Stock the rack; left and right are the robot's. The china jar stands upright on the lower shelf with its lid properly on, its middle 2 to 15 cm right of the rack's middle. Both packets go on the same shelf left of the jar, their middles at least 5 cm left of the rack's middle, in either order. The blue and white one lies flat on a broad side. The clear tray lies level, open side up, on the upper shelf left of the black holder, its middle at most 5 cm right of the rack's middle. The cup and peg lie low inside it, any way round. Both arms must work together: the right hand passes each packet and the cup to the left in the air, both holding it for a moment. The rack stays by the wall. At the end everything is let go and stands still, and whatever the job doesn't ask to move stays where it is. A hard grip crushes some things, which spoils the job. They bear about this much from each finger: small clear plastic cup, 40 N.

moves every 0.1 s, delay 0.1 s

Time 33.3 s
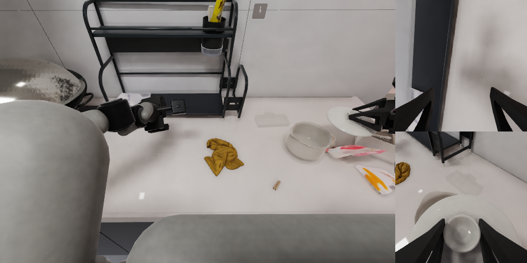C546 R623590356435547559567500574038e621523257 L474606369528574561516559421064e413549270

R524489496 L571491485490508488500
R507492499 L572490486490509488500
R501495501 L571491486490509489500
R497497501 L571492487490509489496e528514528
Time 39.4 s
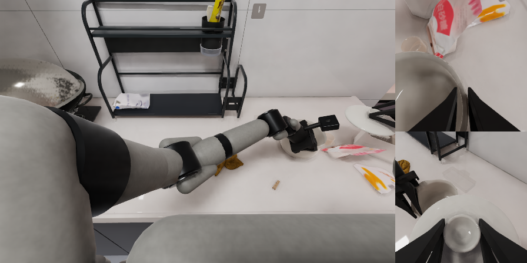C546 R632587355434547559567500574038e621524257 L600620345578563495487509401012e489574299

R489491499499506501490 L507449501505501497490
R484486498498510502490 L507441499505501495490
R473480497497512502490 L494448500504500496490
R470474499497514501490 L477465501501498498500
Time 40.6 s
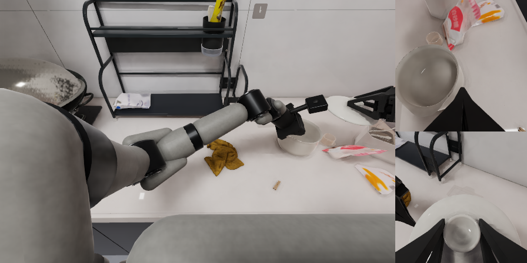C546 R611577355447546571582506557038e615504250 L584604347578562501492512401000e471574300

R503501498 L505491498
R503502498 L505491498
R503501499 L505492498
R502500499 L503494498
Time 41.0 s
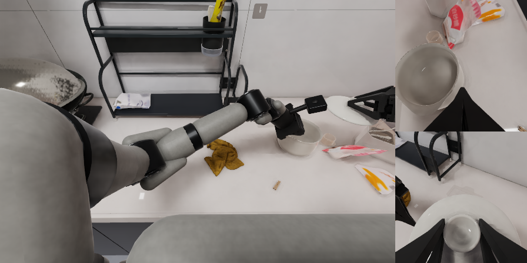C546 R611577355447546571582506557038e615504250 L583604347578563501492511401000e471574301

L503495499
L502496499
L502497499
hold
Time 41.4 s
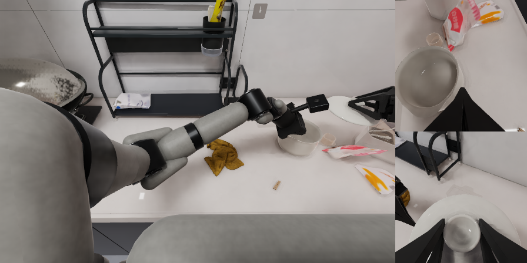C546 R611577355447546571582506557038e615504250 L584603347578562501492512401000e471574301

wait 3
R506500499 L501500501500501502514
R513501498500498499490 L502502502499502503508
R531504496501495498490 L506504504499504508526
R542506496502493498490 L507509505498505511518
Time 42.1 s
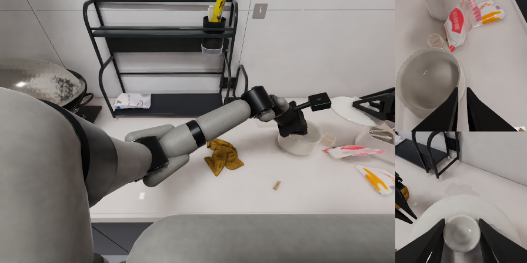C546 R616577354447547570581505558038e615505250 L585603348577564500490511401012e474571302

R547508496502493498490 L512510506498508515525
R543508496502492499490 L516512505497509517514
R533506497501494499490 L519513505498509516508
R525506498501496499490 L522512502499509514500
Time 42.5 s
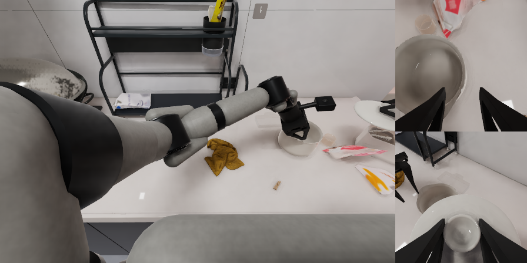C546 R635580351443548566576502565038e618513254 L588609352561579491481503402039e486561306

R510503500501496500490 L519515497499506508500
R504501502 L517514494500503502500
R498500501 L514516494
R499499502 L510520496
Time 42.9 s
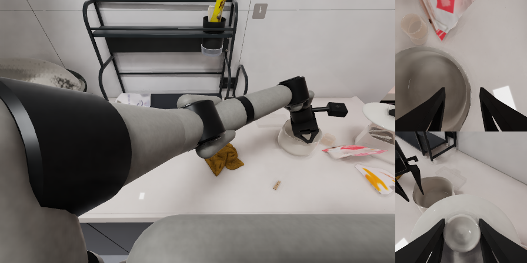C546 R640581351441548564574501567038e620518255 L595614351552584487474501404040e500554305

L510517497
L511513496
L509508497
L506505498
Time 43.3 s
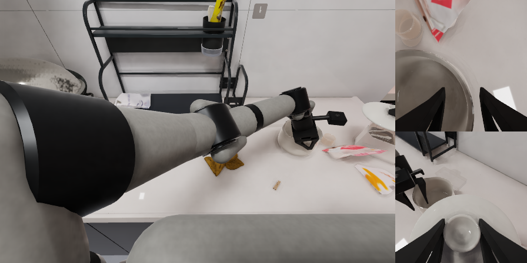C546 R640581351440548564574501568038e620518256 L599621350552585487474501403040e505554303

L503502499
hold
hold
hold
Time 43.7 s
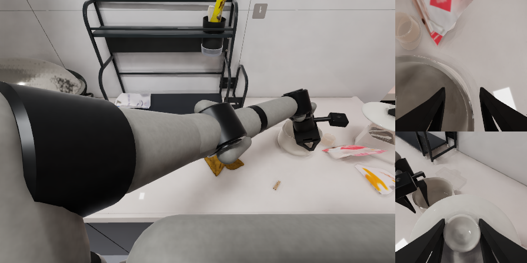C546 R639581351440548564573501568038e620518256 L600622350552584487474501403040e507553302

L499502500
L498502499
L496504499499500500492
L494507498499500500492
L493508498498500501494
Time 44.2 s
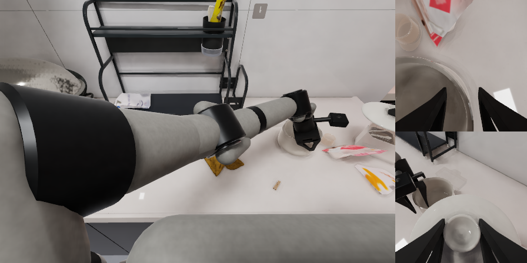C546 R639581351440548564573501568038e620518256 L600622350553584487474501403034e507554302

L494507498
L497503499499500501469
L498502499500500501470
L498502498499500501484e497505500
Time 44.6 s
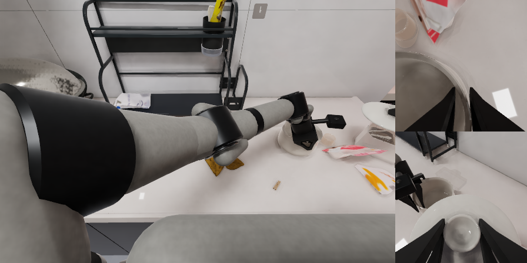C546 R639581351440548564573501568038e620518256 L599624349553584486474500403013e506555302

L497502499500500501491e497505500
L497503499499500500491
L497502500499500500491
L498501500
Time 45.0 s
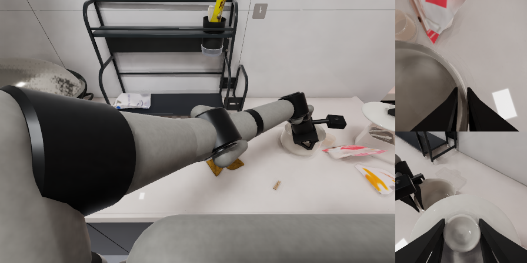C546 R639581351440548564573501568038e620518256 L599624349553584486474500403011e506556302

L498501500
L498501500
L498501500
hold
hold
